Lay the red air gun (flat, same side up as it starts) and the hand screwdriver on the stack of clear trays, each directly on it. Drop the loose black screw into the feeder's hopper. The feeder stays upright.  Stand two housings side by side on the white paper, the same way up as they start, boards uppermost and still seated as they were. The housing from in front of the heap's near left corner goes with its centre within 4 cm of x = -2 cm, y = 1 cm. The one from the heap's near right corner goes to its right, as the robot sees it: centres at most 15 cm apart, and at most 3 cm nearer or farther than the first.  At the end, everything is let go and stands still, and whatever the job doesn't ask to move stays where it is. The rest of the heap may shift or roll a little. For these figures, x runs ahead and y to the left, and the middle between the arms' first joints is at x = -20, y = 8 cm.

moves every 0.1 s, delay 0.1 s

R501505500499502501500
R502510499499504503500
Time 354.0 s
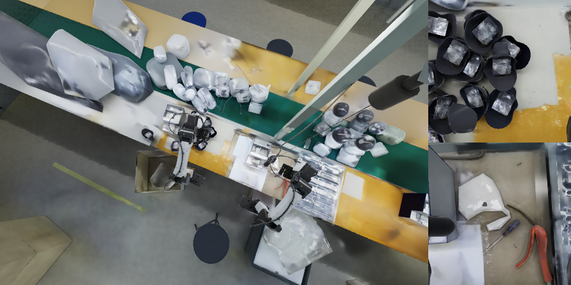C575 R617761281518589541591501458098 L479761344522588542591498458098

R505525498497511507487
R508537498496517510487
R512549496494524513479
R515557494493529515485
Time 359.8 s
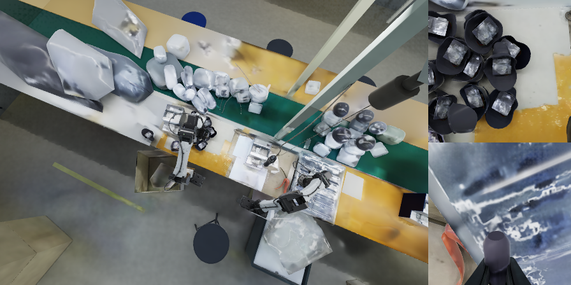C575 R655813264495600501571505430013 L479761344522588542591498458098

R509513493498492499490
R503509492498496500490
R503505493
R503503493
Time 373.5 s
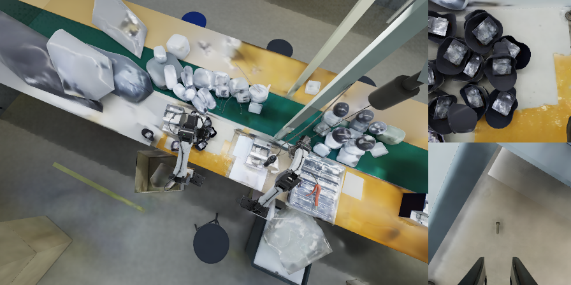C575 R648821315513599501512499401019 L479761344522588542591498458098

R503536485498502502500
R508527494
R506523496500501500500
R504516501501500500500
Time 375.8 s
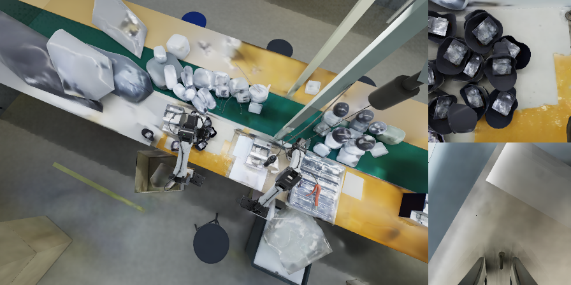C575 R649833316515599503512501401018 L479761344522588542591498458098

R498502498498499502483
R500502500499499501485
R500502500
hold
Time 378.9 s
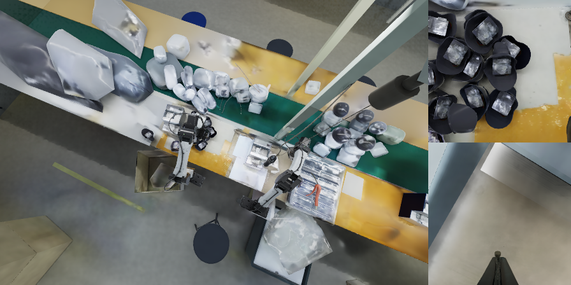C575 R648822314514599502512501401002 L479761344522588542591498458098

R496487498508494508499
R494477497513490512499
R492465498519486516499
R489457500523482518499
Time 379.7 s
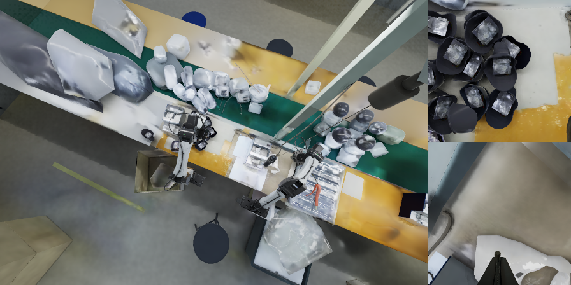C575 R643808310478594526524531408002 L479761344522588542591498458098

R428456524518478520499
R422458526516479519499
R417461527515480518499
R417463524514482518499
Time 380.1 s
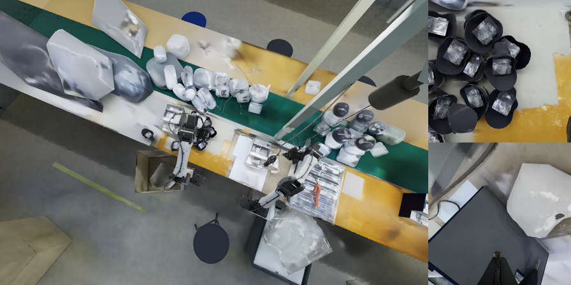C575 R623797314451582529530547417002 L479761344522588542591498458098

R425478520513487515499
R431492516511492514499
R447501509507496511499
R460503504502499510499
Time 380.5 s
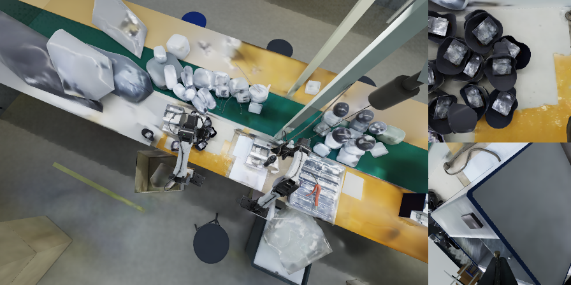C575 R601793320437572530534560428001 L479761344522588542591498458098

R475499501501500508499
R483497500501500506499
R487496500501499504499
R489496500501499503499
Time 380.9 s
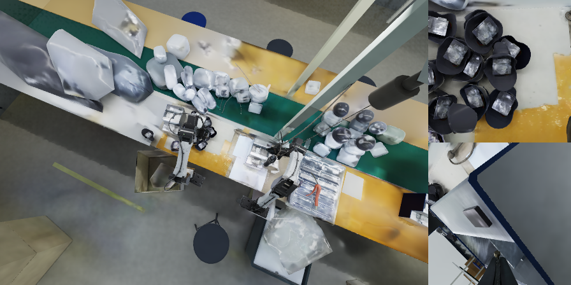C575 R596794320433568530530562428001 L479761344522588542591498458098

R489496500
R489496500
R491497500
R495498500
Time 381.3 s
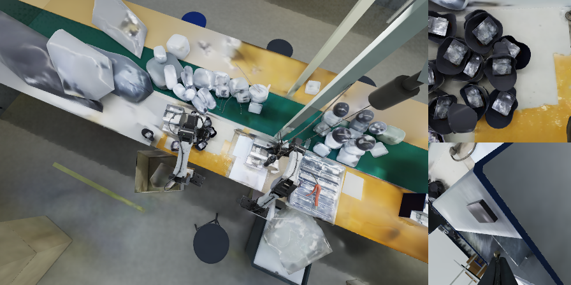C575 R594793321432567530530563428001 L479761344522588542591498458098

R498500500
hold
hold
hold
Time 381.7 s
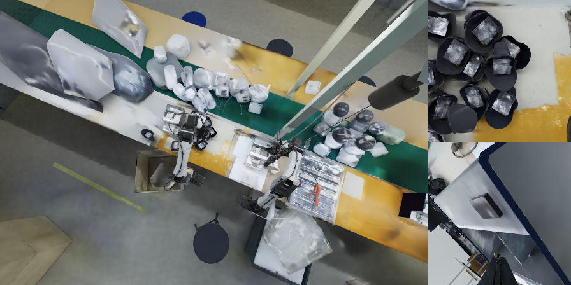C575 R593793321431566530529564429001 L479761344522588542591498458098

hold
R498500496500499499500 L499504498499497499500
R497500492499497500500 L498508496498494497500
R496500491499496500500 L495517492495487495491
R497501492500496499500 L494522487494481492491
R498501494501496499517 L491528482492474489486
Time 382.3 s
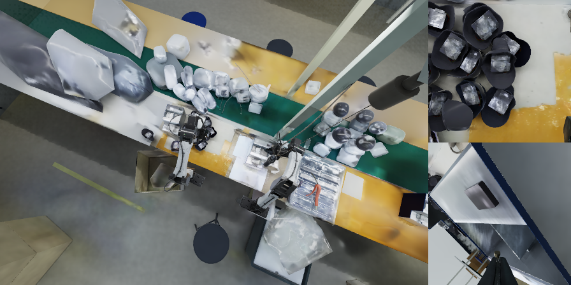C575 R592793319430566529530563428001 L478765343521589540593494464092

R499501496500497499517 L489533480491468487490
R500501497500498499511 L488536479490464486485
R500501498 L488538479489463485490
R506499498502497497500 L488538479488462485486
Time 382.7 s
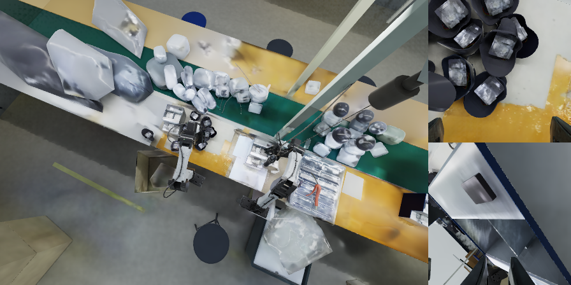C575 R592793318430566528531563429017 L475776337519590538598482494073

R511496498504497495500 L489538479488462484490
R526489498509495490500 L490538480489462484485
R540481499514493485500 L490538479489462484490
R555476494517494476500 L491538479488463484485
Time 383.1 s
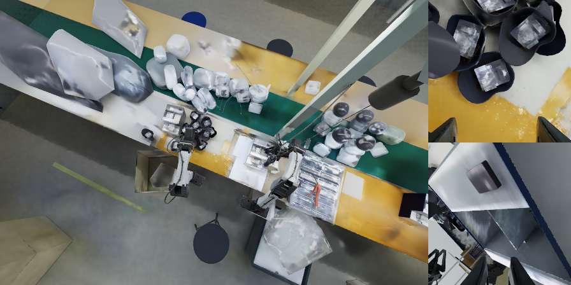C575 R593790317431566528535565433017 L471789330518592535590470532054

R560478489517495470500 L491538479488463484490
R556479480514497466500 L493534482490466485488
R552473475512499462500 L494531483491469486493
R546471472511499460507 L497523488493476489494
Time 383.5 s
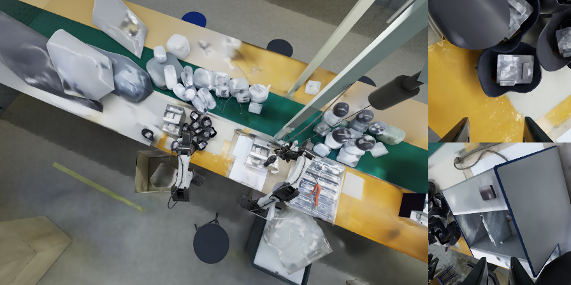C575 R608782314448576539554565446017 L468802324518593531567465565037

R540476467506500462507 L498518490494482491500
R531482464501498463520 L500510495497489494500
R526484464499497464516 L500505497499493496500
R519485466497495466523 L501502498500496497500
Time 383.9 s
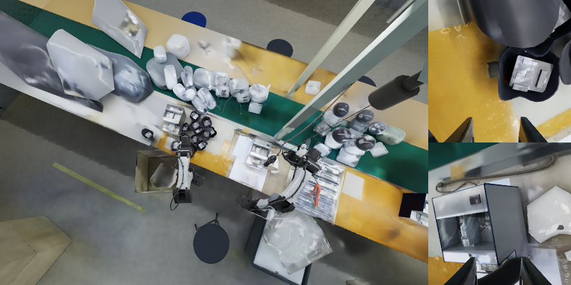C575 R616770306478584550577546456036 L467806321520594529553465577033

R514486468496495469516 L501502498500498498500
R512492476495496476513 L501503498
R511497484495497482506 L501503498
R511503492495499488500 L500502499
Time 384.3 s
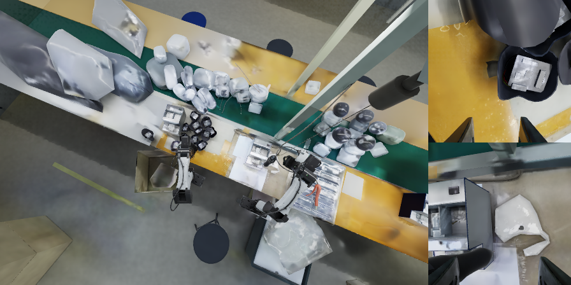C575 R617763296500586551589524461059 L467807321520593530551464578033

R510506496495500493500
R509506498496501496500
R508506499496501497500
R507506500497501497500
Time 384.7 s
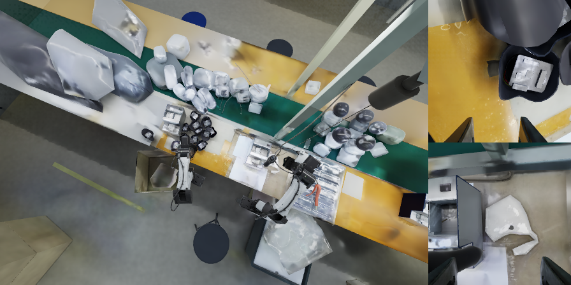C575 R618762295504586550591518462060 L467807321521593530550463579033

R507505500497501497500
R506505500497501498500
R505504500
R503504501
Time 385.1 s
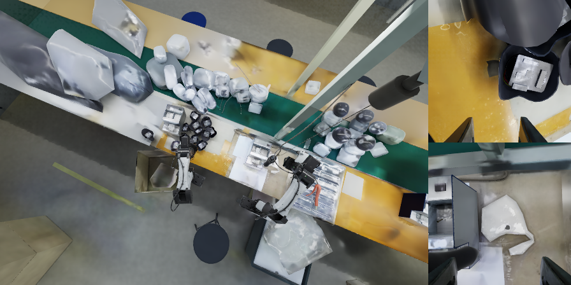C575 R619763295506587549591516461060 L467807321521593530550463579033

R502503502
R501503502
R501502502
hold
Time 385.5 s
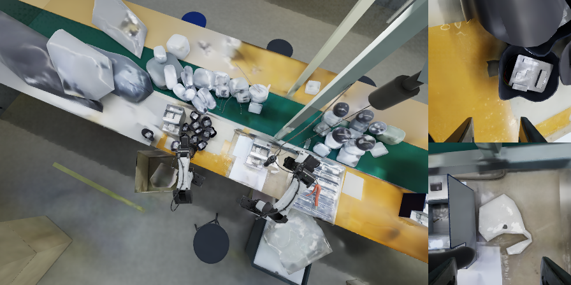C575 R620764295506588548591515461060 L467807321521593530550463579033

hold
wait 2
L504509500498501500500
L508517500496503500500
L511530501494503500500
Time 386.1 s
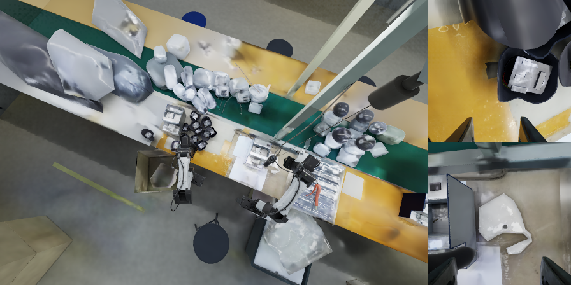C575 R620764295506588547591515461060 L467808321521593531550463578033

L513538503494503500500
L510534503495501501500
L507524502497500501500
L504516504
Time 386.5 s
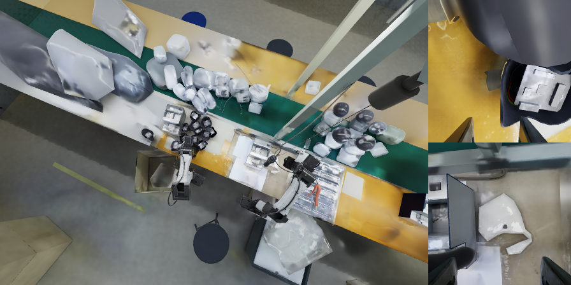C575 R620764295506588547591515461060 L471819324523593527552465578033

L504516503
L503517502498500502500
L502516503498499502500
L500511504500498502500
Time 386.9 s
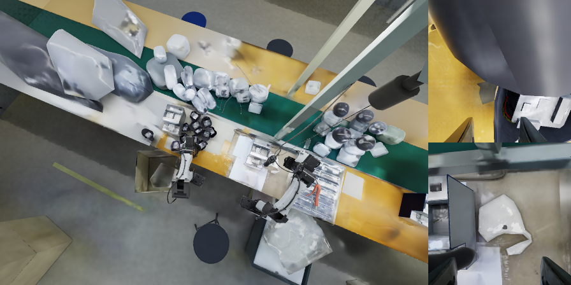C575 R620764295506588548591515461060 L472823326524593528551463578033

L498507505501498502500
L498504502
L499503500
L499503499
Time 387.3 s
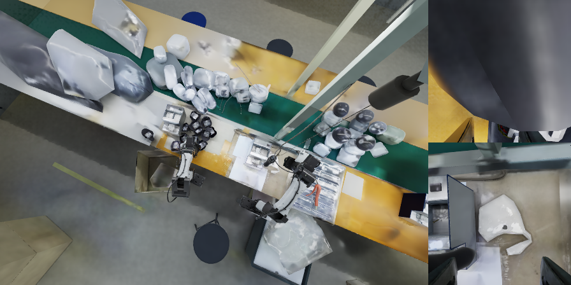C575 R620764295506588548591515461060 L472825328523592531549462578033

L499503499
L499503499
L499503499
L500502499
hold
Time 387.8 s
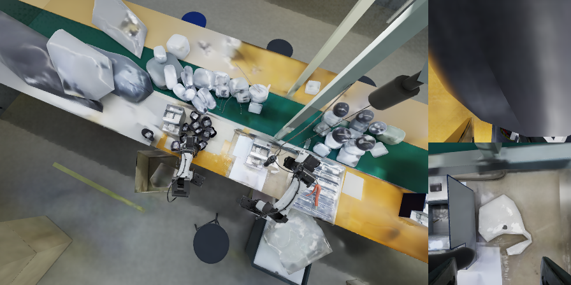C575 R620764295506588548591515461060 L472825328522593530549463578033

hold
hold
hold
hold
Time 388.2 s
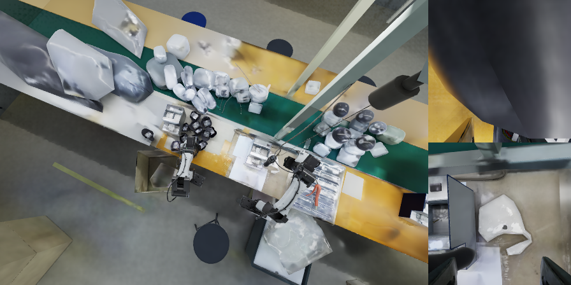C575 R620764295506588548591515461060 L472826327521593530550463579033

L500500500500500500468
L500500500500500500468
L500500500500500500490
hold
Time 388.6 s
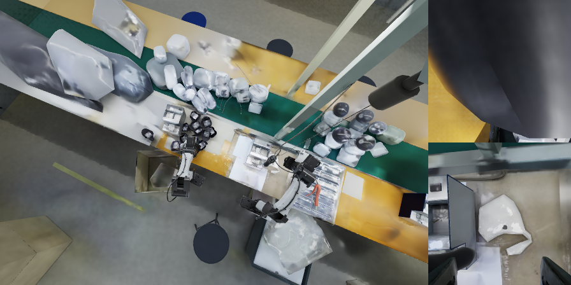C575 R620764295506588548591515461060 L472826327521593530550463579004

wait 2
L507497496501501500497
L513495492502502499497
L522493485502502499497
L526491480502502498497
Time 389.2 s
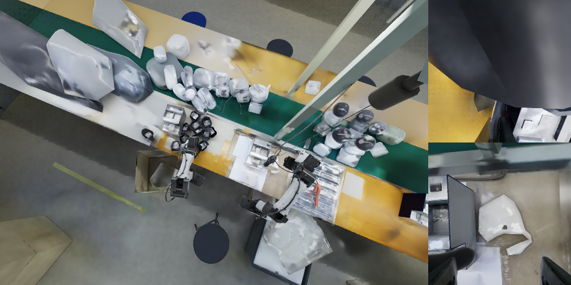C575 R620764295506588548591515461060 L475825326522593530553463576004

L540480475502506498497
L552469471502510497497
L559470468501511498497
L562471471501508498497
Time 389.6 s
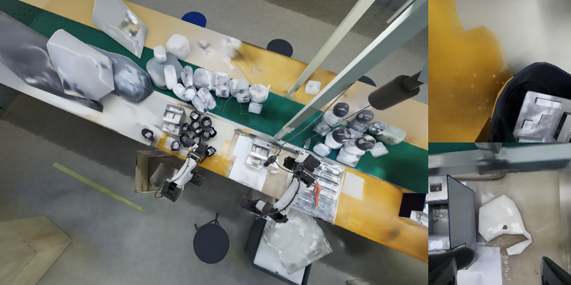C575 R620764295506588548591515461060 L490821314527593524566464566004

L560483469500506500497
L558491469499504501497
L560492472500504499498
L565489473501506497498
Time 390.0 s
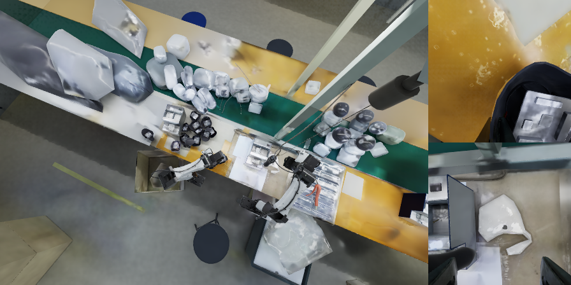C575 R620764295506588548591515461060 L510819301527595517578468554004

L570487471502509496498
L572488467501512496498
L574488465501513496498
L575488463501515496498
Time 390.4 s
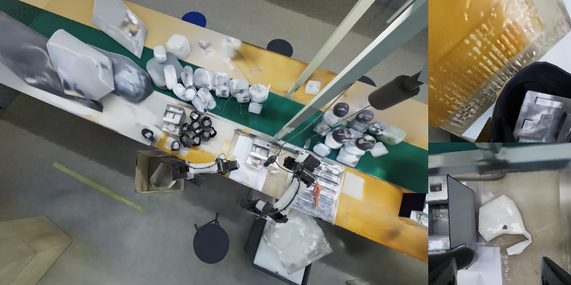C575 R620764295506588548591515461060 L532819290529595513585468541004

L574490463500515496498
L573491464500516496498
L563499470500514497498
L554505474500513497498
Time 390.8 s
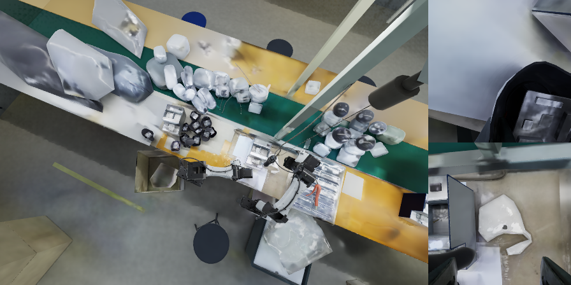C575 R620764295506588548591515461060 L555819278532594508591467527004

L541512480499510498498
L536513483499508498498
L524509489499505498498
L516505493499504497498
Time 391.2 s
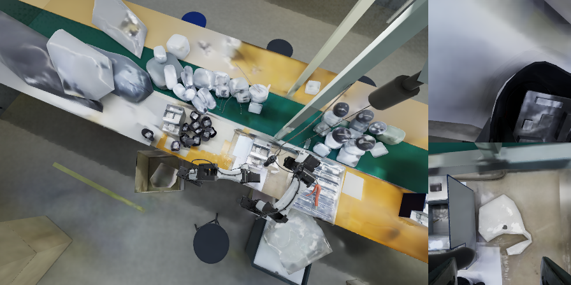C575 R620764295506588548591515461060 L567825272532595506593467519004

L508503496499503498498
L506502497499503499498
L503501497
L503501497
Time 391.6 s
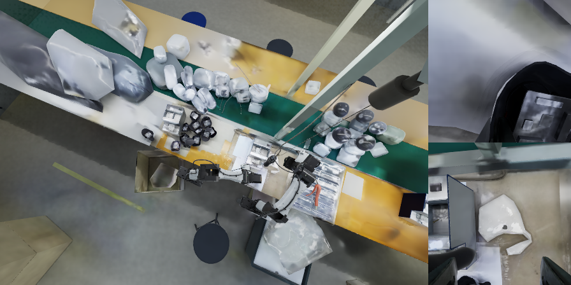C575 R620764295506588548591515461060 L569825272534594506592465518004

L503501497
L503501497
L503501497
L503501498
L502501498
L501501498
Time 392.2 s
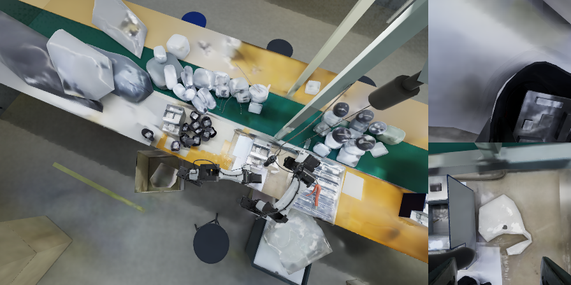C575 R620764295506588548591515461060 L570825271535594505592465516004

hold
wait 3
L500501500499500500514
L499501500499500500506
hold
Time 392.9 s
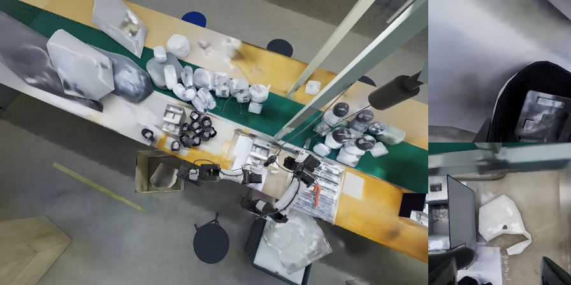C575 R620764295506588548591515461060 L570826271534594503593466516009

L500496502
L500495503
L500495503
L500495503
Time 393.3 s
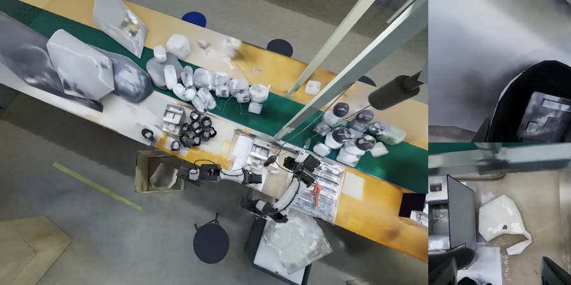C575 R620764295506588548591515461060 L570827270534594502593466516008

L500496503
L500496503
L500495503501499499513
L499495503501499500513
L501487502501499498521
L503480501500499496515
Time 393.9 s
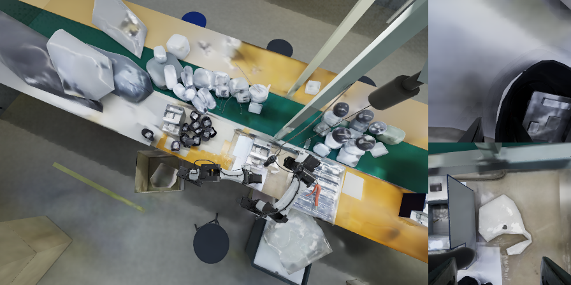C575 R620764295506588548591515461060 L570827270534594503593466516024

L503475500500499496507
L502474500500499497500
L501471500500500497500
L502465499499500496500
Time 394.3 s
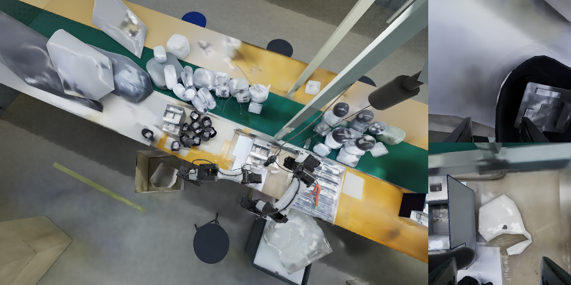C575 R620764295506588548591515461060 L569822271534594504593466516034

L496458500499500496500
L489454501499500496500
L472458512500496497500
L457463523500492498500
